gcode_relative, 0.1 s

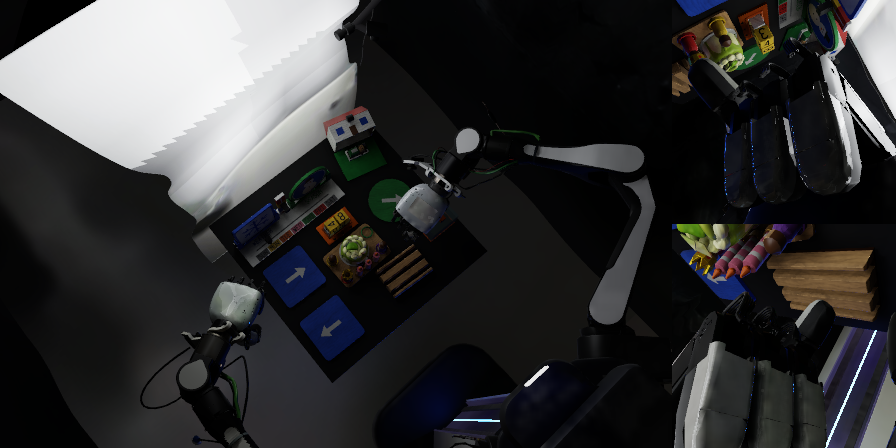R 366 -151 97, -46 3 -89, -4 -100 -1, 33, tips 40 101 68, 43 42 73, 23 74 5, 38 72 -9, 49 71 -26. L 440 271 160, -48 -39 -78, 63 -78 1, 18, tips 34 -95 73, 35 -49 74, 17 -76 7, 31 -76 -4, 42 -79 -24. Camera 215 248 1392, 21 -19 -96, -68 -74 0

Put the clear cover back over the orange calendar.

T1 G91 G1 X-2.6 Y-6.1 Z-0.8 A0.3 B-0.7 C0.1 S30.2
T2 G91 G1 X0.0 Y0.0 Z0.0 A0.0 B0.0 C0.0 S21.3
